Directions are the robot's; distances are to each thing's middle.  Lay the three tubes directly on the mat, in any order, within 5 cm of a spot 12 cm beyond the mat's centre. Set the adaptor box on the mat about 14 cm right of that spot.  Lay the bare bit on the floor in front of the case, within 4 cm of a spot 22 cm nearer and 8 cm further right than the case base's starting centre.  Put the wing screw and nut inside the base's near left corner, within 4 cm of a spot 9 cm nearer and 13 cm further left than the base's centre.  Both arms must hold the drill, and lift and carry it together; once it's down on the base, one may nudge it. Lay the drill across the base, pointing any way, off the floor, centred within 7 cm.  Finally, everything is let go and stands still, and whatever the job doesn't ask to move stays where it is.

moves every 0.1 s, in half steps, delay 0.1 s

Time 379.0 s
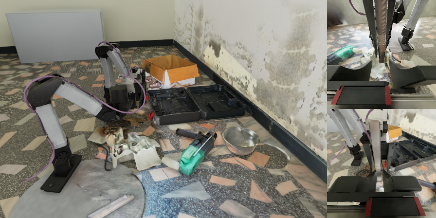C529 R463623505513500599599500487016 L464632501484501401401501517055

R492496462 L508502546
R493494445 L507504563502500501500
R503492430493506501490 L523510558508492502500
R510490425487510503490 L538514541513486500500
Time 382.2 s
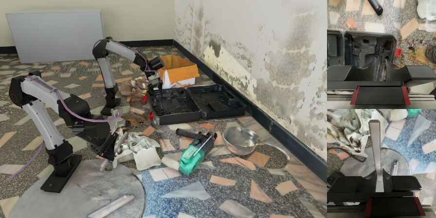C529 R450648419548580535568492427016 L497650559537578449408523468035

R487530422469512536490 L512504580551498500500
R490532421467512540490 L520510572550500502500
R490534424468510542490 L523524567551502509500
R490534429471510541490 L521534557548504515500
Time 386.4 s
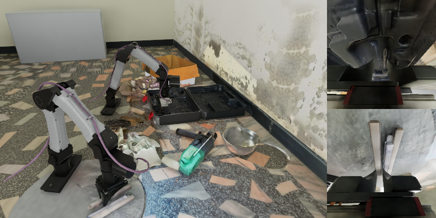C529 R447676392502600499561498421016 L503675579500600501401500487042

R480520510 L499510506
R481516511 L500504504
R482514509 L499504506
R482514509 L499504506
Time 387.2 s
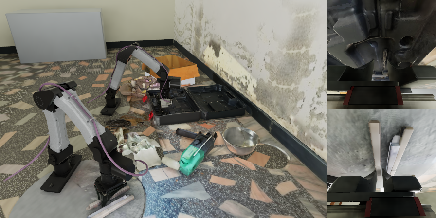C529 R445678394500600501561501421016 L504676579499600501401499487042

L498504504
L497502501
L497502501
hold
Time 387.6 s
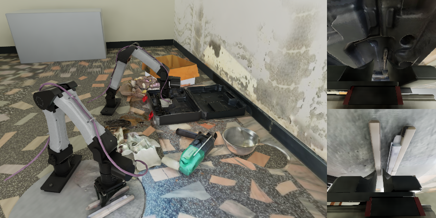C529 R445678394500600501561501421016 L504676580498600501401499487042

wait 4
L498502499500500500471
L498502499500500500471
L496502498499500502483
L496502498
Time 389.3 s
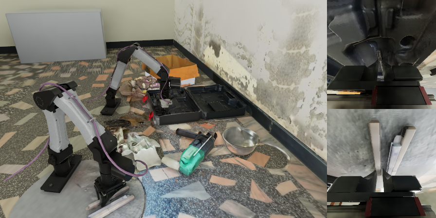C529 R445678394500600501561501421016 L503677580497600501401498487013

L498504499
L497504501
L498504499
L497504501
L496504500
L497504501
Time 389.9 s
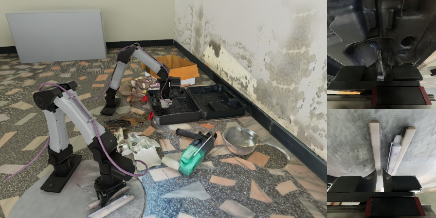C529 R445678394500600501561501421016 L503677580498600501401498487013

hold
hold
hold
R500500500500500500514 L500500500500500500487
R500500500500500500512 L500500500500500500487
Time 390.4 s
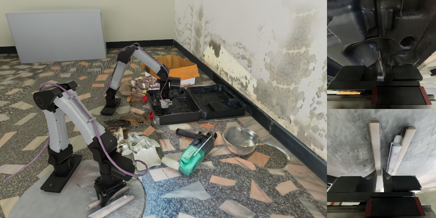C529 R445678394500600501561501421017 L503677580498600501401498487009

R500500500500500500509 L498500499500500500492
L498500499500500500493
L500500500500500500493
hold
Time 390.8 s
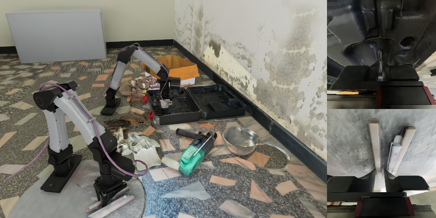C529 R445678394500600501561501421027 L503677580498600501401498487009

R501480498495500491500 L500482500501500494493
R503460499491500482500 L500464500499500488493
R505428498484500470500 L502420501497500474493
R514402494476500457500 L509376500494500462493
R531404504485512457500 L487366489493502456493
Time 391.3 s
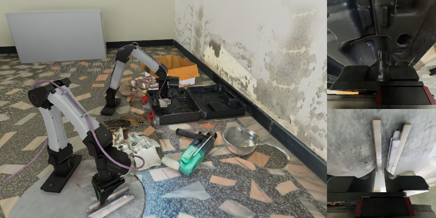C529 R444673394508600496561492421027 L502674580501600500401501487009

R543420517499524462500 L454386480493506461493
R546440525510530470500 L428428474495510473493
R551438527512530470500 L425452466494514479493
R554432526511530468500 L428460465495514482493
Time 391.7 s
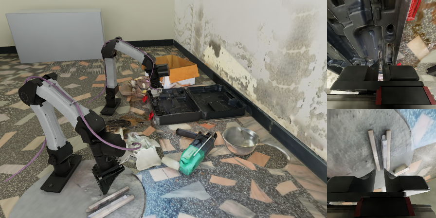C529 R450663397525597492549480415027 L492659577519598496402519492009

R553432528511530468500 L426466468493514479493
R550434529513530469500 L426468470491514478493
R549434531513530469500 L424472474491514478493
R551436532514530467500 L428488474490514480493
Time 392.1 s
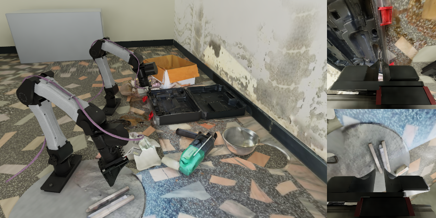C529 R455657402534594493535480408027 L479656573528596491404528500008

R555436534512530466500 L427506476491516482493
R556436532512530466500 L429518476492516485493
R559440534512532466540 L441534480495514493493
R560442532512532466540 L452546481496514498493
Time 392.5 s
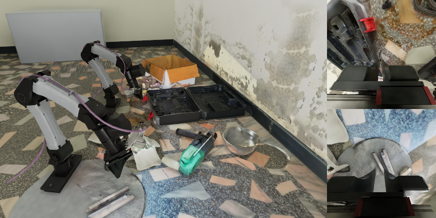C529 R462653408544589493520483404044 L467660569532593484407534510008

R560444532511532468532 L457556483501512503493
R566450533512536466510 L461558488505512512493
R575454537513540464505 L469556491511510519493
R562462528511534472500 L480540495510506516493
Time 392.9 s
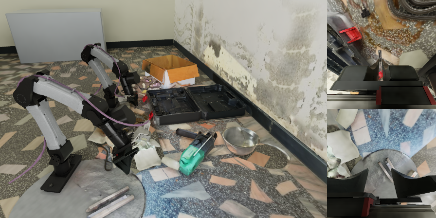C529 R473649416557582493505488401076 L460671567523596485405526519008

R557478528511536477500 L487534496512502517493
R565490532512536475500 L496526494513500520493
R563492531511534477500 L500522496513500520493
R553502533512536479500 L510516489512500517493
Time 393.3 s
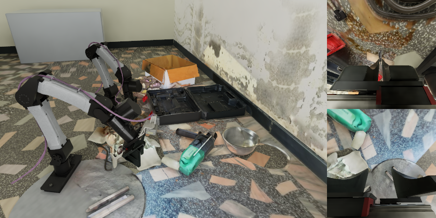C529 R483648423567574490491495401076 L454680569506600496403507523008

R553508537512538479500 L520508481509500513493
R549510535511536481500 L523508480510500512493
R542520536511538483500 L517504484506500505493
R543520535511538483500 L508504488
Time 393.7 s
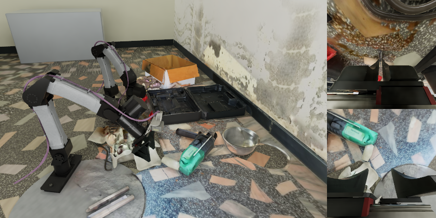C529 R492649431572568486480502402076 L456682569498600502403498522009

R539518535511536483500 L503502490
R526510515506530487500 L503502490
R522502509506528487500 L503502490
R523498507504524487500 L503502490
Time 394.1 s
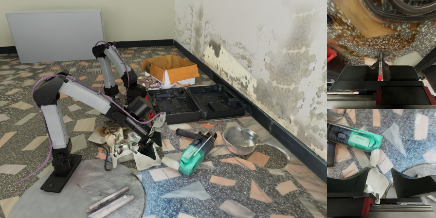C529 R498654439575563480467510406076 L456682568498600504403497522009

R525500512504522487500 L503502490
R522498511502518487500 L503502490
R520494505501518489500 L503502490
R519492503501516489500 L503502490
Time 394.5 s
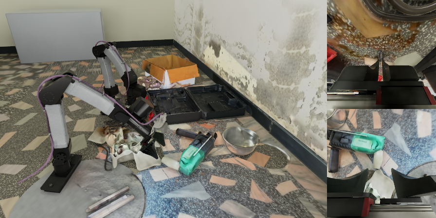C529 R500656443576560477461514409076 L456682568498600504403497522009

R519490503500514491500 L503502490
R521488503501514489500 L503502490
R522484504501512489500 L503502490
R523480503501512489500 L503502490
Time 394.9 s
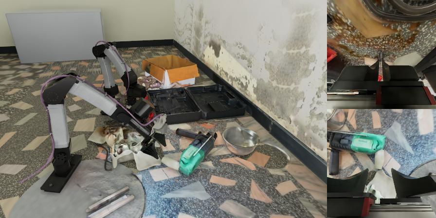C529 R501658444576560474458515411076 L456682568498600504403497522009

R521478499500510491500 L503502490
R522474495501508489500 L503502490
R522470495499506488500 L503502490
R521470494498506490500 L503502490
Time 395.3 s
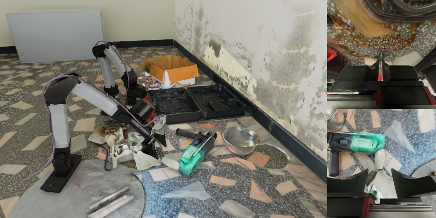C529 R501658445576559473456516411076 L456682568498600504403497522009

R519474494497506492500 L503502490
R518474495499506493500 L503502490
R515478496498504495500 L503502490
R508488497 L503502490
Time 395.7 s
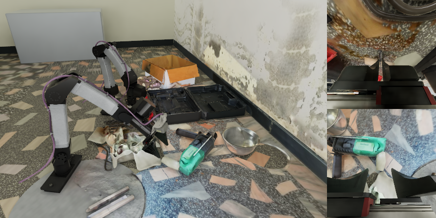C529 R504655445577557472455517412076 L456682568498600504403497522009

R502496496 L503502490
L503502490
L503502490
L503502490
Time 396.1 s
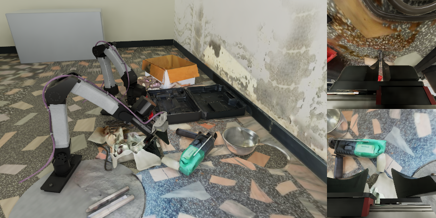C529 R504655444577556471455517413076 L456682568498600504403497522008

L503502490
L503502490497500501533
L503502490497500501533
L502500492497500501524
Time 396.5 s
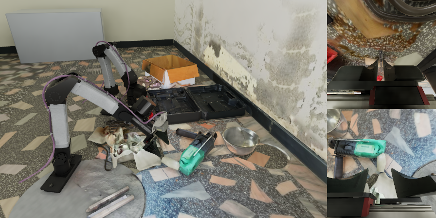C529 R504655444577556471455517413076 L458682568500600503403500523039

L493500496
L491500496
L493500496
L494484495488500492500
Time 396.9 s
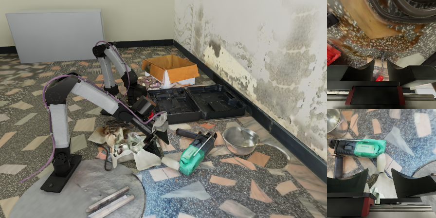C529 R504655444577556471455517413076 L458682568500600503403500523040

L494466495481500480500
L498450495474500467500
L508442493471500459500
L506446496474500458500
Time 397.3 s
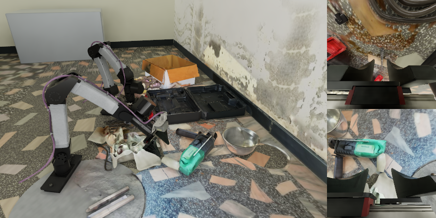C529 R504655444577556471455517413076 L458676566514598490404516522040

L503450499476500459500
L508440488477494469500
L514428476481488480500
L529418445486478497500
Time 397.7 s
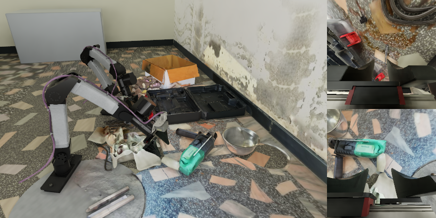C529 R504655444577556471455517413076 L457669565530593478408534519040

L550398416488470505500
L558424408492464512500
L551458418495464511500
L542478433497466510500
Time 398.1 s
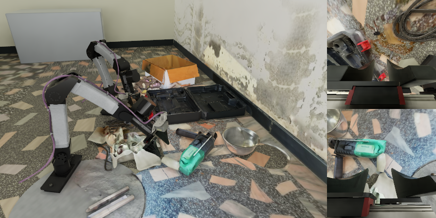C529 R504655444577556471455517413076 L463662551521596479403523508040

L538478445496472505500
L535484457496476500500
L530490466496480498500
L529492468498482499500
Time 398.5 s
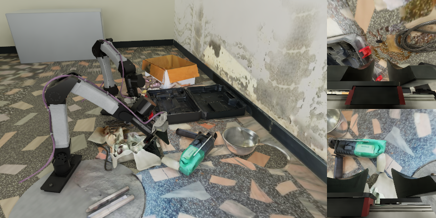C529 R504655444577556471455517413076 L465664545515597483401515498040

L530488470497484496500
L529484472495486496500
L527484473495488493500
L527484473495490493500
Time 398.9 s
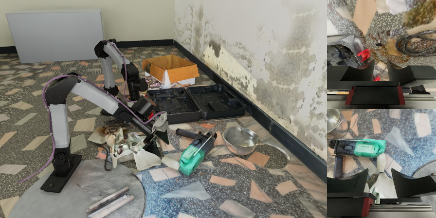C529 R504655444577556471455517413076 L467667543512598486401511492040

L527484473495492496500
L527484473495492496500
L524480474495494493500
L521478479493494492500
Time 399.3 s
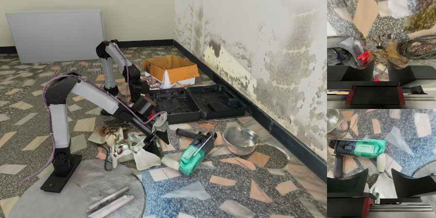C529 R504655444577556471455517412076 L467669541510599488401508489040

L521474479494496490500
L520474481494496490500
L522474482494498490500
L521474484494498490500
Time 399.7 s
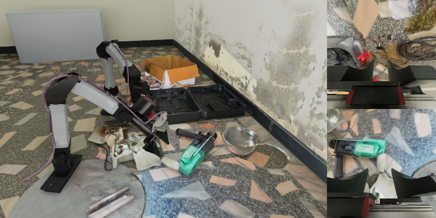C529 R504655444577556471455517412076 L467669541510599487401509488040

L518478486495498491500
L510486494498498495500
L508490497
L506492501
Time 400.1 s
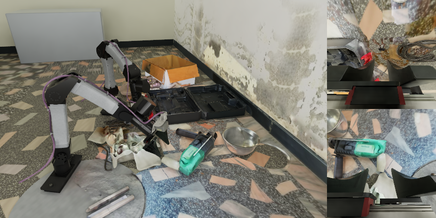C529 R504655444577556471455517412076 L469667538512598485401510487040

L504496502
L501498503
L501498503
hold
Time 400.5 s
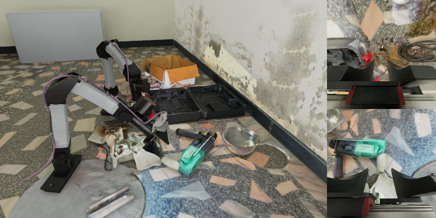C529 R504655444577556471455517412076 L470666538513598485401511487040

L501524503508500506500
L502544501514500513500
L502560501518500518500
L500556504516500517500
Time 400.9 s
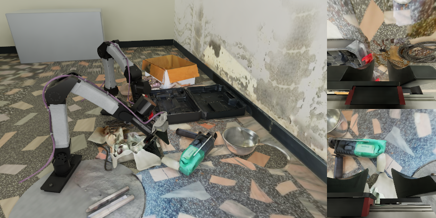C529 R504655444577556471455517412076 L470671538509599489401507488040

L500546504514500513500
L500536504511500510500
L497534505511500510500
L497532505509500509500
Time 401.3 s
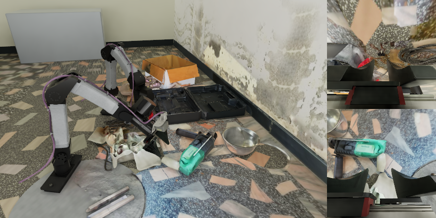C529 R504655444577556471455517412076 L470676538504600495401503488040

L498530504509500509500
L497526505507500508500
L497524505507500508500
L497526505507500508500
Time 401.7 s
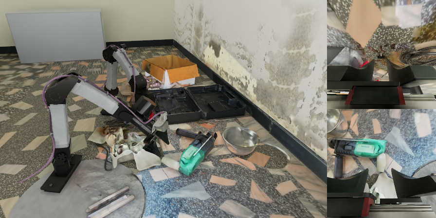C529 R504655444577556471455517412076 L470679538501600498401500488040

L497524505507500508500
L495520506505500507500
L495514506505500504500
L496512507
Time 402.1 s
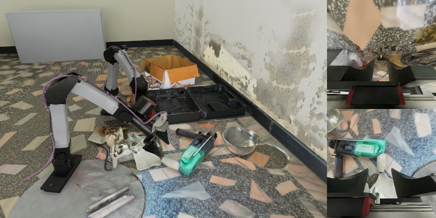C529 R504655444577556471455517412076 L470681538499600499401499488040

L496512507
L495512506
L496510507
L497506505
L498504504
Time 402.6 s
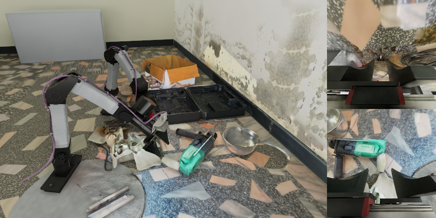C529 R504655444577556471455517412076 L470682538498600500401498488040

L498504504
hold
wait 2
L497502501500502500460
L497502501500502500460
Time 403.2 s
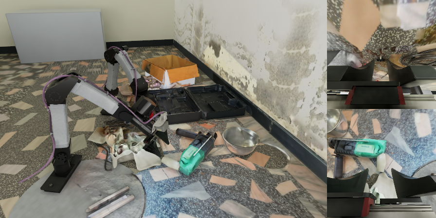C529 R504655444577556471455517412076 L470682538498600501401498488024

L499502502500500500477
L498502504500500500477
L499502502502500501477
L499480502495500496490
L500458500487500489490
L501418498477500478490
L504384493467502468490
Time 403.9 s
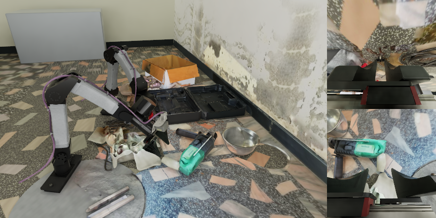C529 R504655444577556471455517412076 L470678539501600497401501488024

L516384521470498465490
L522402555477494471490
L527442580491492482490
L527468585501494489490
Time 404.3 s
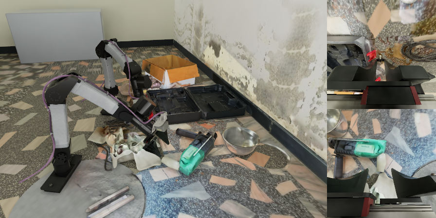C529 R504655444577556471455517412076 L475661544520596482403517482024

L527482582505496494490
L516488563506500496490
L521486562506500496490
L528486565508498497490
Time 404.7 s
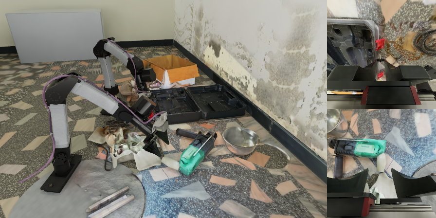C529 R504655444577556471455517412076 L479659555523596487404519478024

L539484575508496497490
L534484554506498496490
L539482552505500498490
L545480558505498498490
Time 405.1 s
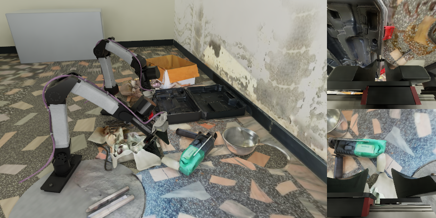C529 R504655444577556471455517412076 L483659567522597492405519474024

L552480570505496498490
L542482550
L537484552504500500490
L534484561504500500490
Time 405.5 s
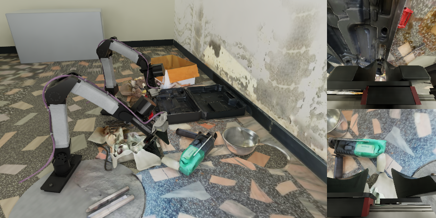C529 R504655444577556471455517412076 L489659578520598497406518470024

L539484575504496500490
L533484556
L528484556503500499490
L526486566504500502490
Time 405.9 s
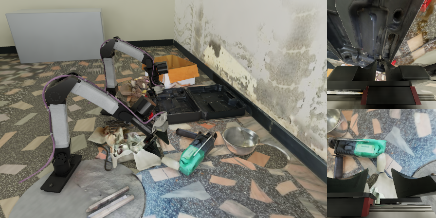C529 R504655444577556471455517412076 L493659589518598500407517467024

L527486580504496502490
L524488561
L522488560503500499490
L521490566502500501490
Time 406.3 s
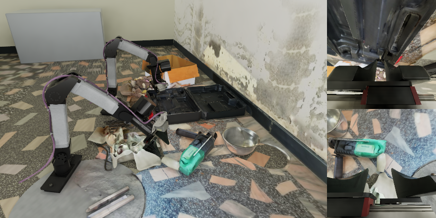C529 R504655444577556471455517412076 L495659601515599503408515463024

L522494582503498504490
L520494563
L524500561501504503490
L526506564500506504490
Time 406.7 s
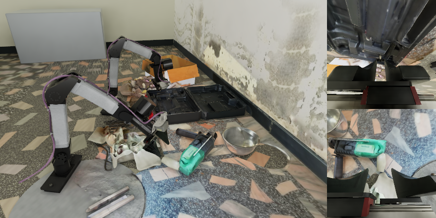C529 R504655444577556471455517412076 L497661613512599504409512460024

L531510573499506506490
L525508557499506506490
L523516536497508505490
L519520520497508505490
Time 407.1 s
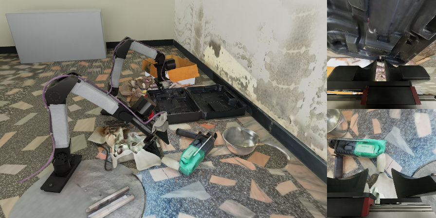C529 R504655444577556471455517412076 L500665623506600504408507461024

L514524513496506507490
L512520512496504505490
L512514512496502503490
L513508511497502501490
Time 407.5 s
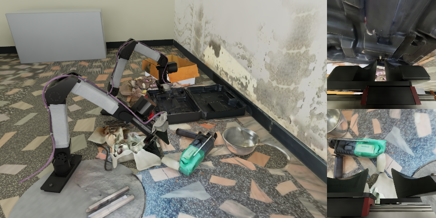C529 R504655444577556471455517412076 L500670624500600502407501462024

L515506510497502501490
L513506509497502501490
L513508511497500501490
L509508509496500503490
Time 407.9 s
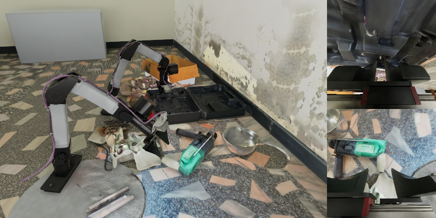C529 R504655444577556471455517412076 L500673625498600502407499463024

L510502507
L511496505
L509496504
L507496504
